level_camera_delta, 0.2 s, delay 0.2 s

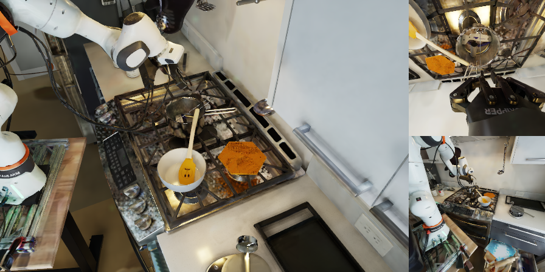R -77 717 988, 41 89 21, -31 -8 95, 27. Camera 978, 0 71 70, 100 0 0

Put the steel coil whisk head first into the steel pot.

R504502498500501503499
